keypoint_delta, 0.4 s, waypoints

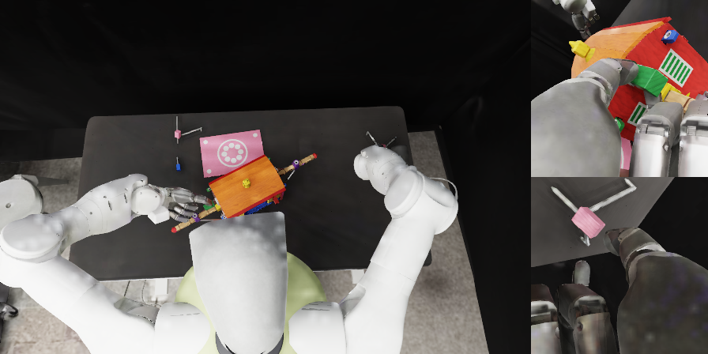R 431 1132 504, -1 85 52, -98 -11 16, 28, tips -41 -74 199, -38 -108 198, -20 -74 103, 1 -77 96, 20 -84 87. L -153 1071 289, 96 9 -25, -7 99 8, 14, tips -42 82 195, -40 104 196, -20 74 102, 0 76 96, 18 82 86. Camera 1217, 1 94 33, 100 -1 0

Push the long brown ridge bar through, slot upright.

R502501499502500501493498502t500499499i500501500m500500500 L506500504501486499499514501t500500500i500500500m500500500
